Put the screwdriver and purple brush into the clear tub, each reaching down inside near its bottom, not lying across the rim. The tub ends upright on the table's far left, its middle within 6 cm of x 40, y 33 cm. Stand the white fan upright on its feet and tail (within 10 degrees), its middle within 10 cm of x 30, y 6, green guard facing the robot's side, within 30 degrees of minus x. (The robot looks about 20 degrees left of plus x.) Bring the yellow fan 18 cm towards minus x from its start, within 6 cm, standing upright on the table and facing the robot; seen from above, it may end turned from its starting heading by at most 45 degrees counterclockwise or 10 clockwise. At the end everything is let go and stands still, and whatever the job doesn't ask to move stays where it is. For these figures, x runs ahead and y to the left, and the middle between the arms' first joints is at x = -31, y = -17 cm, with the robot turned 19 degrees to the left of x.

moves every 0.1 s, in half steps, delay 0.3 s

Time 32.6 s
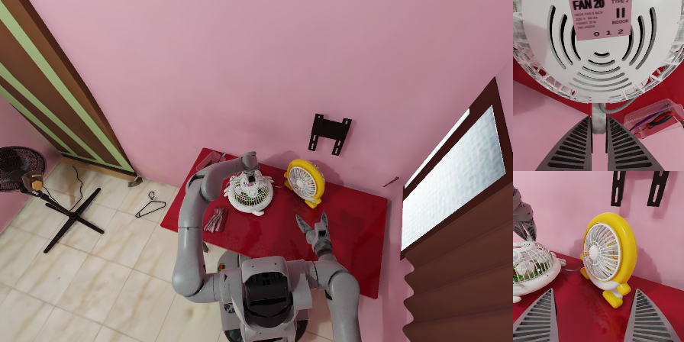C557 R555811390490540591599497512119e553764228 L471823469484584552405501470021e456699362

L501504494
L502504496
L502504496
L502504496
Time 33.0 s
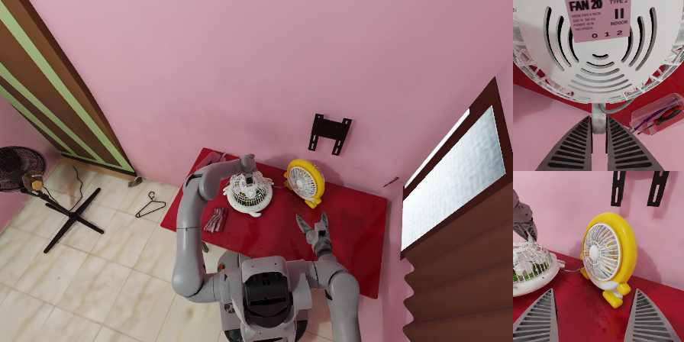C557 R555811390490540591599497512119e553764228 L472823469488583554403500477021e455697362

L502502496
L502502496
L502502496
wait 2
L500502498500500500519
L500502500500500500519
L500500500500500500518
L500498504
L500498504
L500498504
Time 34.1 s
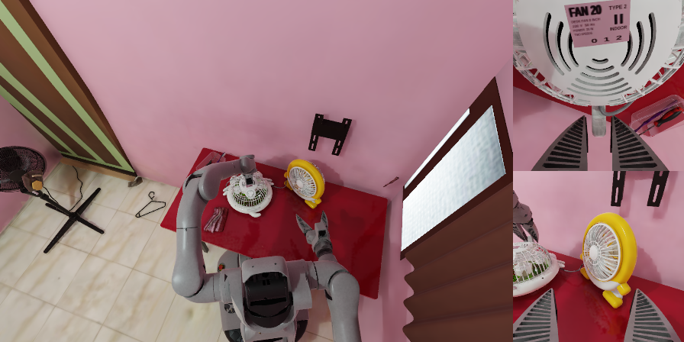C557 R555811390490540591599497512119e553764228 L472823468488583554402500478039e455697362

L500498504
L500482496
L503466488
L505442472502498496500
L503426460503496494500
L498430445504494486500
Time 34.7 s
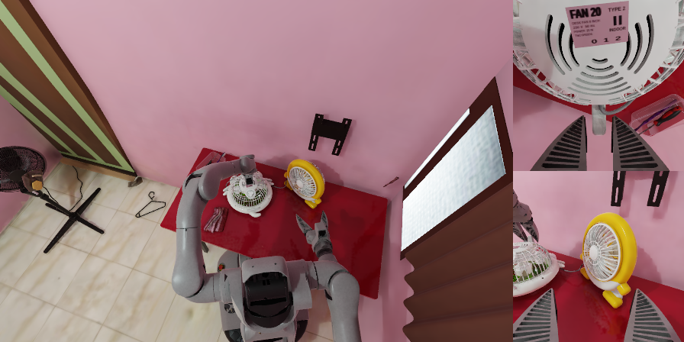C557 R555811390490540591599497512119e553764228 L472821467488583554402500478039e453693360

L493442437507492479500
L489462422508488469500
L488474414510486463500e388454460
L483484405511484459500e374472461
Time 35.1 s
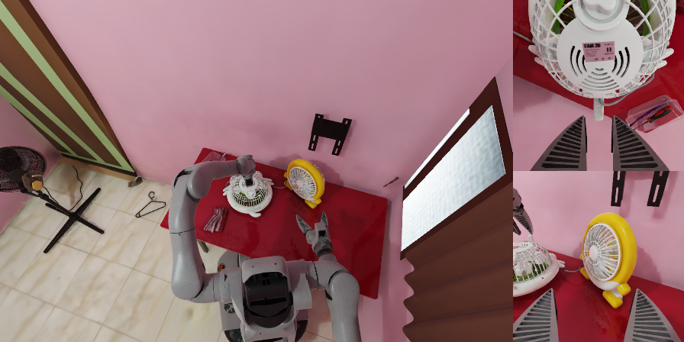C557 R555811390490540591599497512119e553764228 L473811458493583555403507476039e447683355

L486486402511484455500
L488490402511484455500
L493494405511484455500
L501506409512484453500
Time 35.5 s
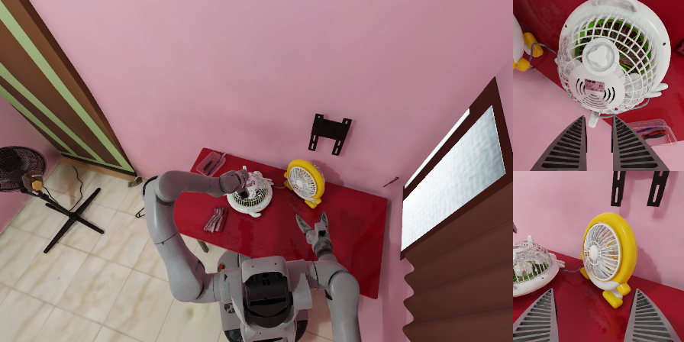C557 R555811390490540591599497512119e553764228 L471807437511578562413538468039e424675347

L508516414512482453500
L512536417510482451500
L516548419508482451500e407658503
L517560422506482452500
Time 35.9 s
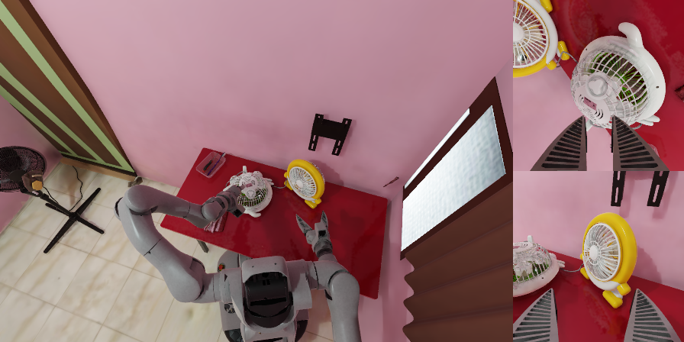C557 R555811390490540591599497512119e553764228 L471807422526567569431563465039e405683343

L517568423506482452500
L515572427503484456505
L510572433503484462505
L511566441502486466500
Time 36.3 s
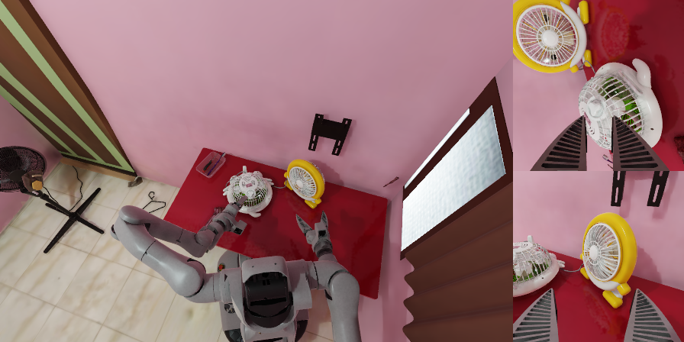C557 R555811390490540591599497512119e553764228 L476813408539548578461586467039e389712343

L511568439500488470500
L514566451501490472500
L517568458501492474500
L517576478496494483500e511582459
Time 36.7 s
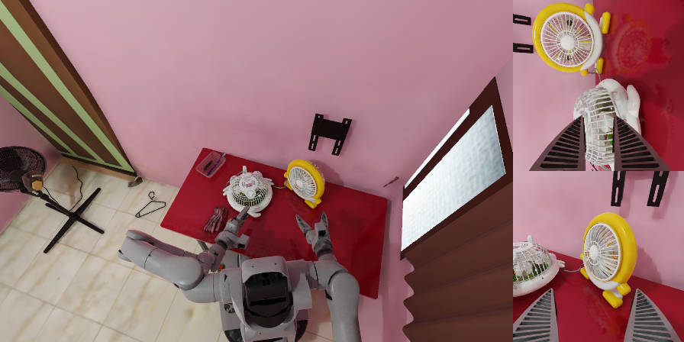C557 R555811390490540591599497512119e553764228 L479823398542530586492595470043e384744335

L521576494495498489500e514570467
L514564498495500495500
L514546502
L510520503
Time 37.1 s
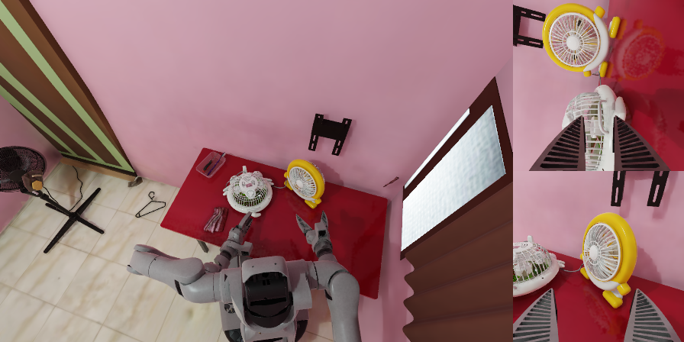C557 R555811390490540591599497512119e553764228 L482834396542522588506596473043e386759330

L504510498e499512488
L500504498e497508488
L499508494
L500504498
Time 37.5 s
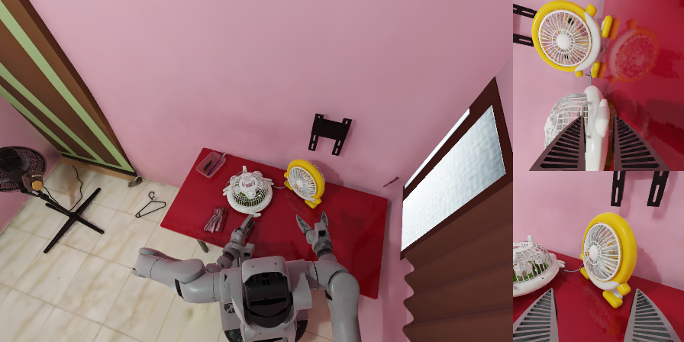C557 R555811390490540591599497512119e553764228 L485839397542523588507596472043e388764328

hold
hold
hold
hold
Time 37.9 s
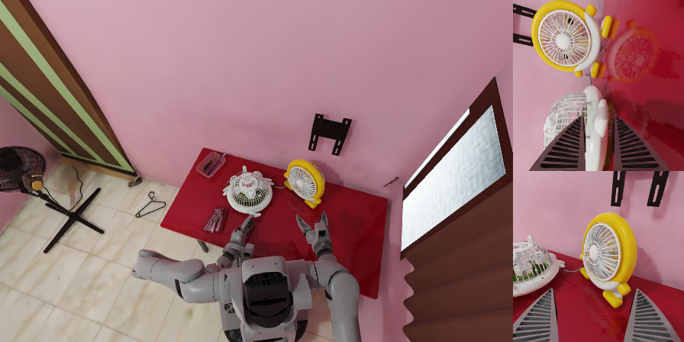C557 R555811390490540591599497512119e553764228 L484839396542523588507596471043e387765328

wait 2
L505504513
L509508523
L515510524
L517510524e510518497
L516510520e507520491
L513514510
L509510507
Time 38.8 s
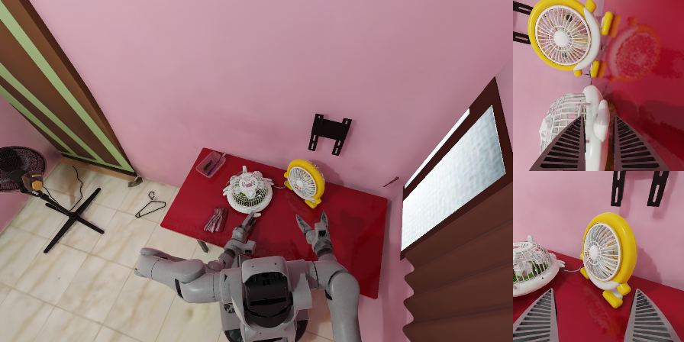C557 R555811390490540591599497512119e553764228 L486840403542523588507596472043e389766329

L509504509
L505504505
L504504500
L502504498500500500494e501510490
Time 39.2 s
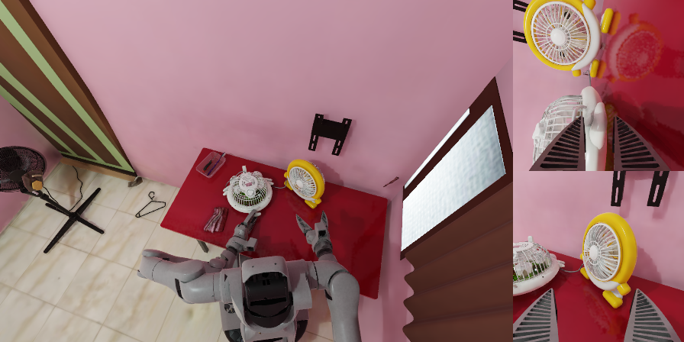C557 R555811390490540591599497512119e553764228 L488842405542523588506596471043e390767329

L502504498500500500494e501510490
L501504494500500500488
L500500498500500500488
L500498500502500500488
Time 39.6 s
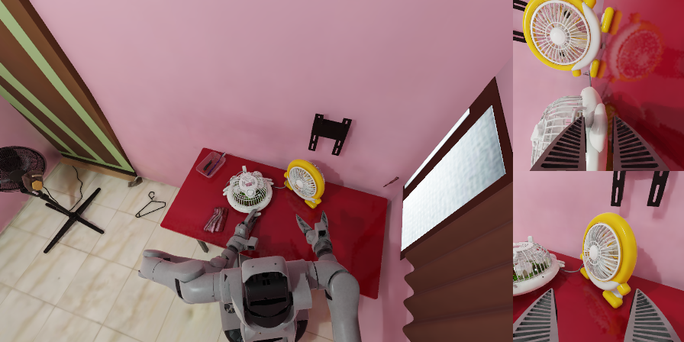C557 R555811390490540591599497512119e553764228 L488842405542523588507596471039e390768329

L500498500502500500488
L500500500500500500488
L500502500500500500488
L500502500500500500494
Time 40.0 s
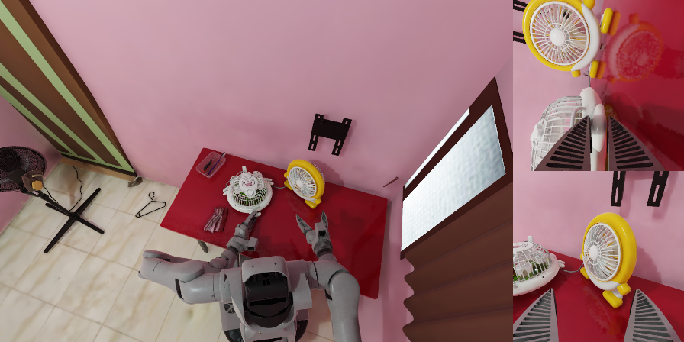C557 R555811390490540591599497512119e553764228 L488843405542523588507596472024e390768328

L500502500500500500494
L500484504500500500494
L499468506500500500504
L496442514498500500500
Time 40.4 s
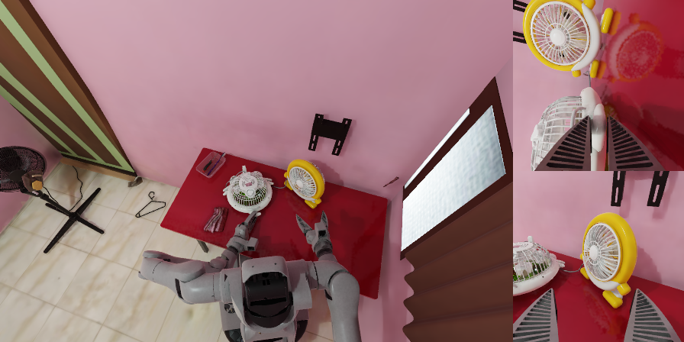C557 R555811390490540591599497512119e553764228 L488842405542523588507596472024e390768328

L495422522
L494402537498498498500
L491396543494498497500
L490390553489500495500
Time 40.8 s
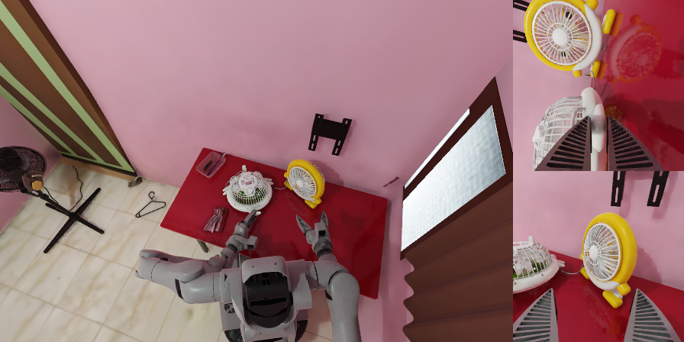C557 R555811390490540591599497512119e553764228 L488838405542526587506595468023e387764328

L487392559487500494504e461414485
L489392561483500494500e466412480
L488406553477500493500
L490410547473502493500
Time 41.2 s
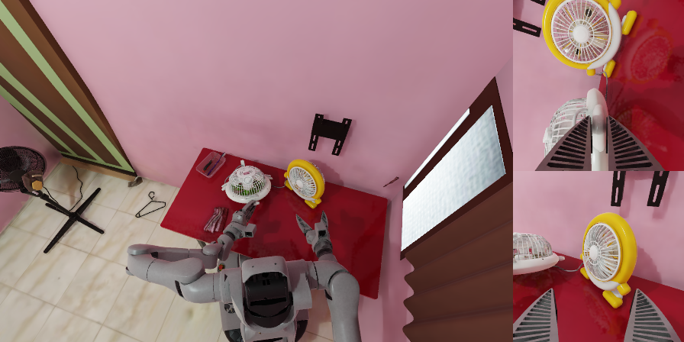C557 R555811390490540591599497512119e553764228 L486821413542533584508591460022e381750328

L490408547473504493500
L493412543473506493500
L489416545473506493500
L491424541471506492500
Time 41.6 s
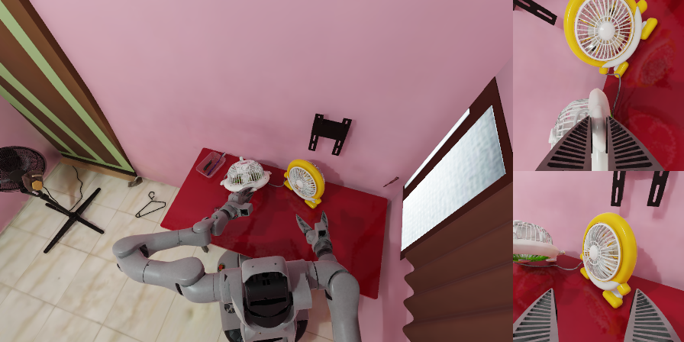C557 R555811390490540591599497512119e553764228 L484804423545551573512578439021e376731325

L491428539470508494500
L494438537470508494500
L495444540470508494500
L497452542470508494500
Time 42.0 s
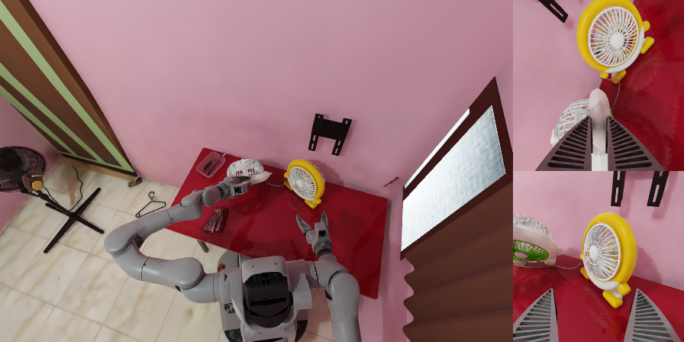C557 R555811390490540591599497512119e553764228 L481794429550564559512562423021e376719325

L499458544470508494500e541484563
L499466546470506494500e550488568
L498480548470506496504
L498484548476504497500
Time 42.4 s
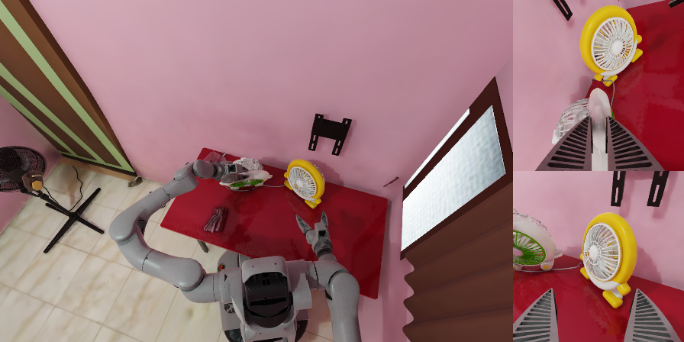C557 R555811390490540591599497512119e553764228 L478785436555575536509538408021e383712336

L501484546480504498500
L501486546482504498500
L501490546484502500500
L503490539488502499500
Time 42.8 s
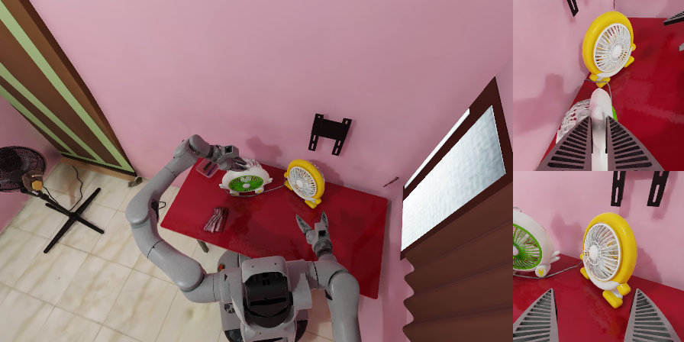C557 R555811390490540591599497512119e553764228 L476784443558579518507518402021e395710349

L506490531492502499500
L506492519e552480520
L509486509
L507486505
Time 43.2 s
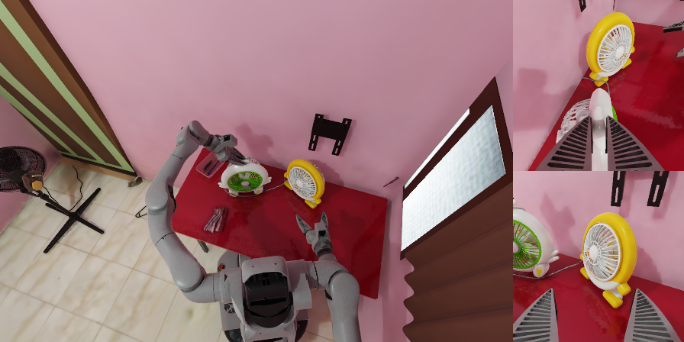C557 R555811390490540591599497512119e553764228 L475784450558581510506507400021e407708358

L507488505
L507490505
L505490505
L503492504
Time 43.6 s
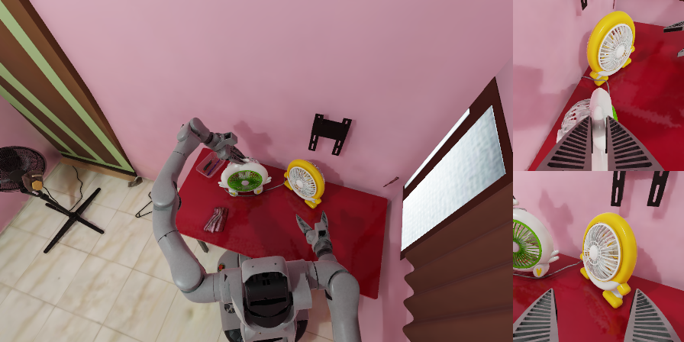C557 R555811390490540591599497512119e553764228 L475784451558581508506506400021e413706360

L504496502
hold
hold
hold
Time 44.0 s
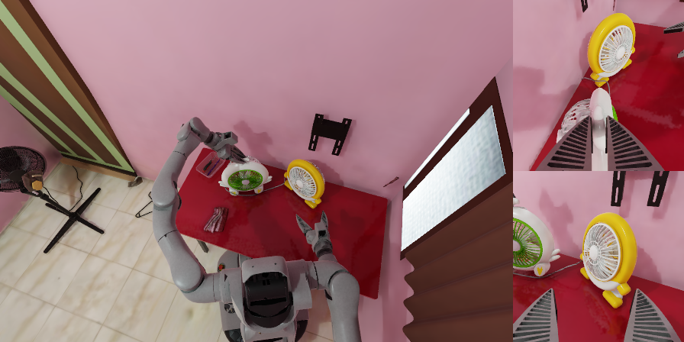C557 R555811390490540591599497512119e553764228 L476783451558581509506507400021e413706360

hold
L500502500
L500504500
L500506500
L500506498
R505518511502506500500 L500506498500500500536e508488501
R510536521502510500500 L498506498498500500536e510486501
R519566541506520503487 L486484502502500502521
R525586557510530503487 L482476498
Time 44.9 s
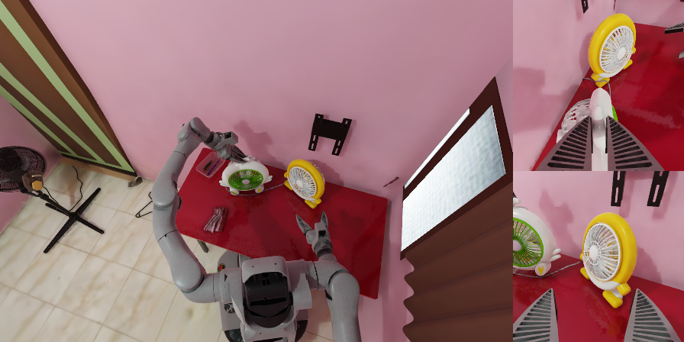C557 R555812390491540591599497511119e552765229 L476783451559580509506507400028e413706360

R528602570510532503483e466582568 L463466490502498502500
R529602576510532503490e472588581 L454452484504496502500
R521582577508522501492 L443448475510490503500e431450439
R513560574508514501500 L441448471516488504500e415448419
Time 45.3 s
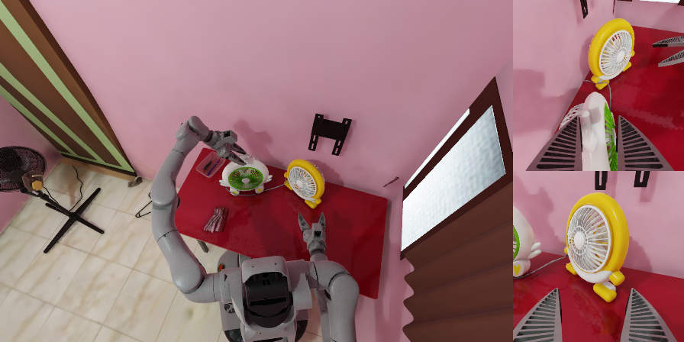C557 R560827398505537593600499495102e547774236 L475779451559580510505508400055e412703358

R511534558506508501500 L442448465516488504500
R509520541e518534538 L448460466514488504500
R507508523e526520517 L459478471510490501500
R501500510 L468488478508492501500
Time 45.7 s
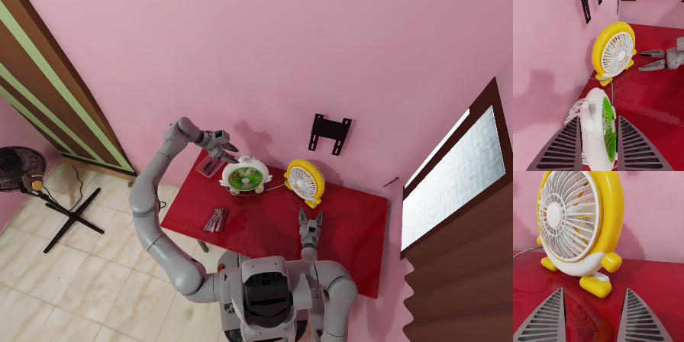C557 R563844411518533593598500481092e543788249 L467768446557580519510517402055e400695347

R498496504 L479502487
R498498502 L489508493
L492514497
R498498502 L492514497
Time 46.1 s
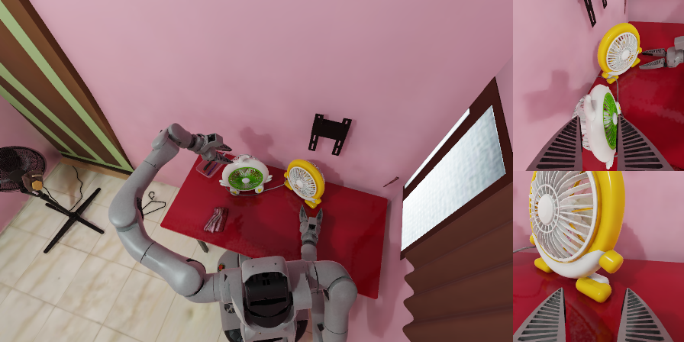C557 R565846414519532593598500480092e545791254 L461762442555578529514525404055e389693336

L492514497
L494514497
L498506500
L500504498
hold
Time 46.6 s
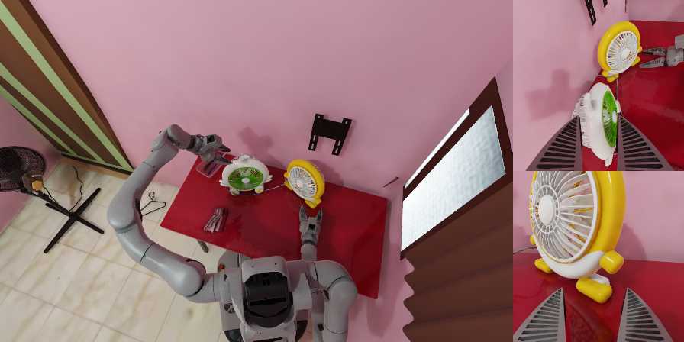C557 R565846415519532593598500480092e545791254 L459763442554579529515525404055e389693335

hold
hold
R503504512
R505508527
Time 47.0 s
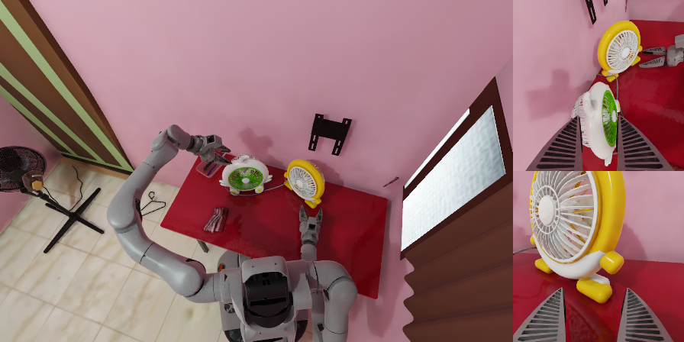C557 R565846415519532593598500480092e545792254 L459763441554579529515525404055e389693335

R508512533
R510512535
R508512533
R509510529e513518528
R507510523e514514522
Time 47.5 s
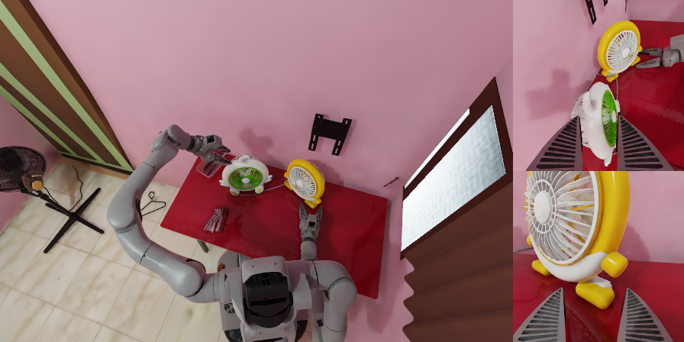C557 R565847419519532593598501480092e545794258 L459763441554579529515525404055e389693335

R508508519
R507508513
R507506509
R505506505498498500500
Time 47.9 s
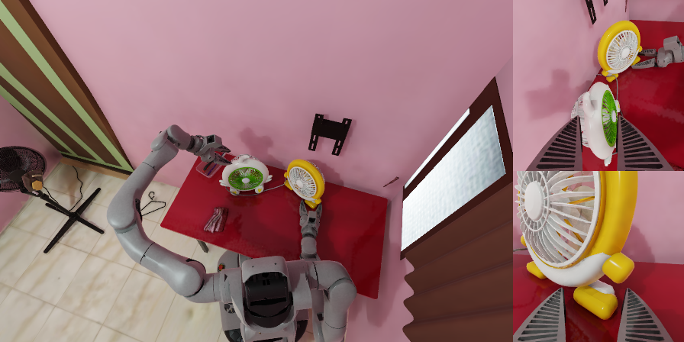C557 R566849425518532593598501480092e547797263 L459763441554579529515525404055e389693335

R504506500
R504504498498500500460
R504502500500500500460
R504500500500500500460
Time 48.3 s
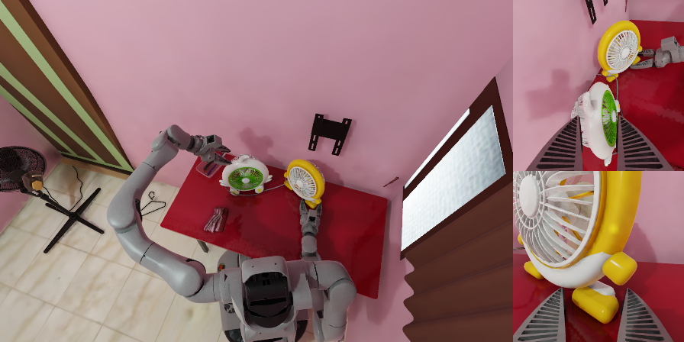C557 R567850426518532593598501481092e547798265 L459763441554579529515525404055e389693335

R502500500500500500460
R502502498500500500460
R502502498500500500460
R500498484500496500490
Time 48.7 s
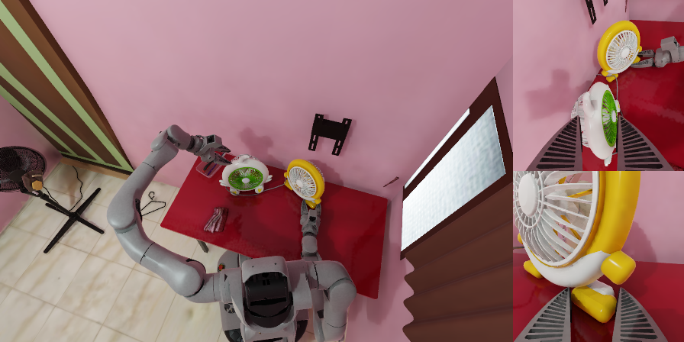C557 R567850426518532593598501481072e548798264 L459763441554579529515525404055e389693335

R500498466500490500490
R498498445500482498490
R496498433500478498490
R493500423500476500490
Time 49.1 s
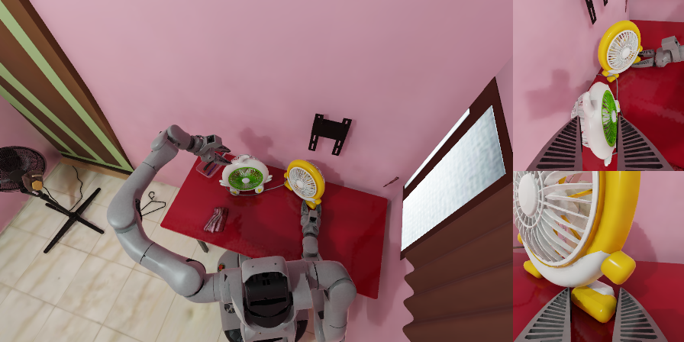C557 R567850424515532593599501484072e550797261 L459763441554579529515525404055e389693335

R492500416500474500490
R492500412500472498490
R490500412500470498490
R490500416500472498490
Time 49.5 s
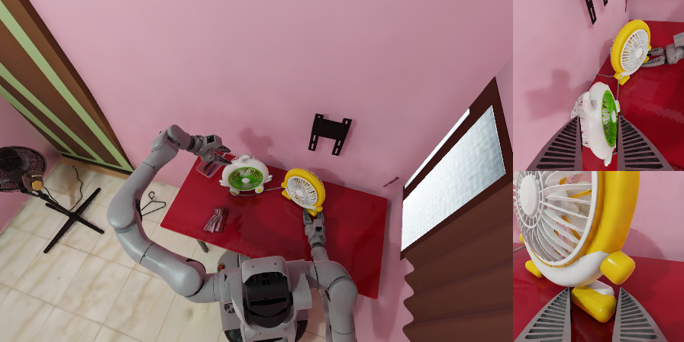C557 R566850410499532595600501500072e559790250 L459763441554579529515525404055e389693335

R489502420498474500490
R491502439498482500490
R495502455500486500490
R497500475500492500490
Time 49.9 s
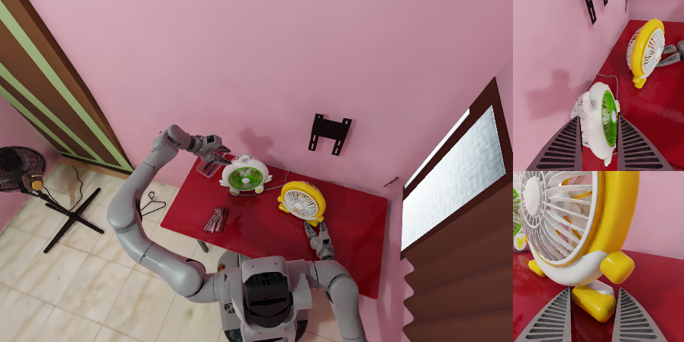C557 R564850394481532593598501520070e568781242 L459763441554579529515525404055e389693335

R499500492
hold
hold
hold
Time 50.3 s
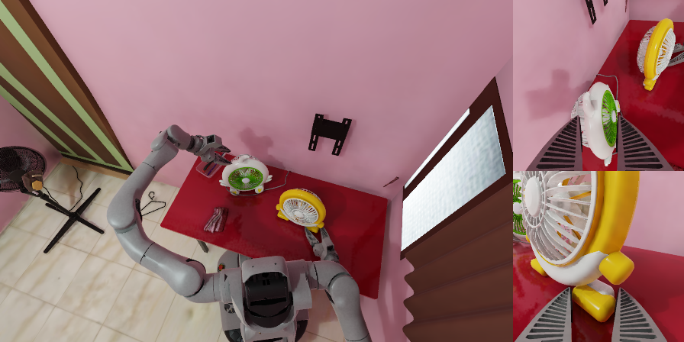C557 R564850389476532591597501525070e571778239 L459763441554579529515525404055e389693335

R498500498500500498523
R498500498500500498523
R498500498500500500522
R496500498500500500505
hold
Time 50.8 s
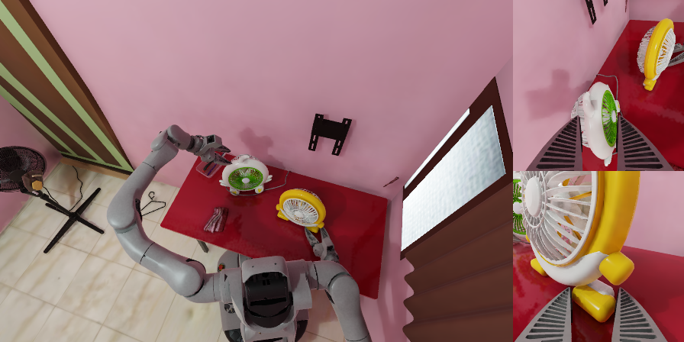C557 R564850389476532591597500525078e571778239 L459763441554579529515525404055e389693335

hold
hold
R506494485
R510488467
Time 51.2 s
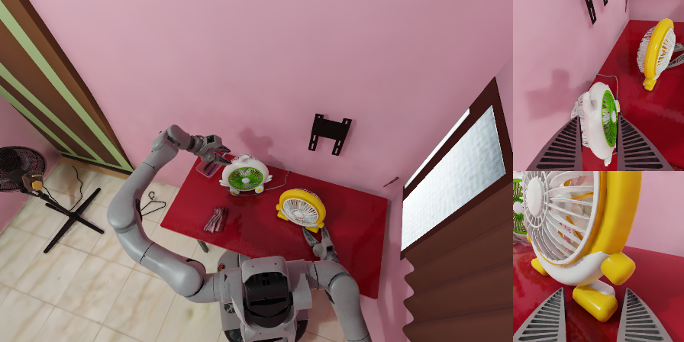C557 R563850389476532591597500525090e571777238 L459763441554579529515525404055e389693335

R516484448
R518480438
R516484448
R513488461
R509494479
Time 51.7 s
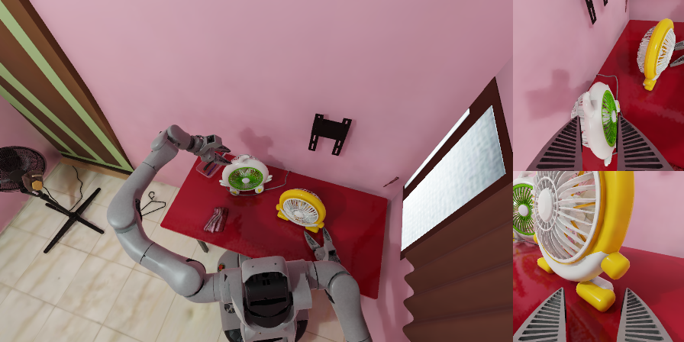C557 R565846380476532592597500526090e571772234 L459763441554579529515525404055e389693335

R505498493
R504498500
R504498500
R504500500
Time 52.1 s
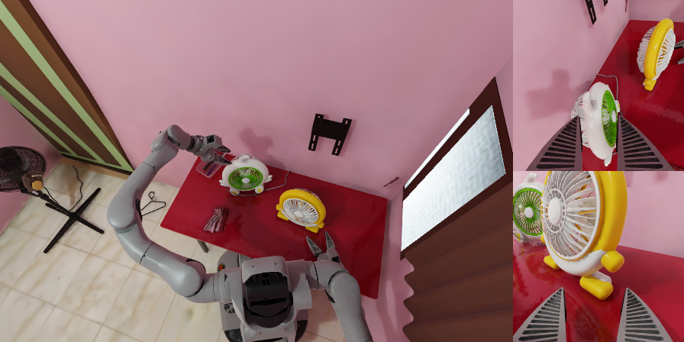C557 R567845375476532591597500526090e570767231 L459763441554579529515525404055e389693335

R504500500
hold
hold
hold
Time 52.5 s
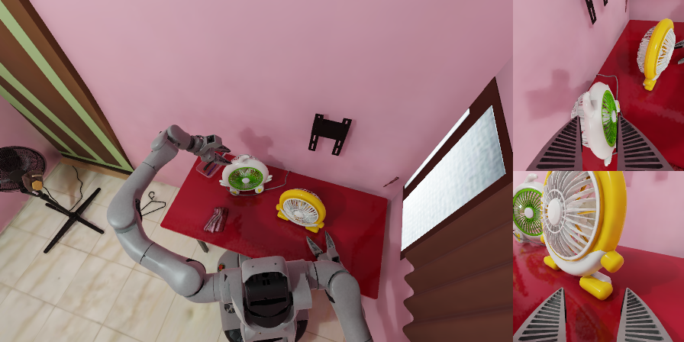C557 R567845375476532591597500526090e570767231 L459763441554579529515525404055e389693335

hold
hold
hold
hold
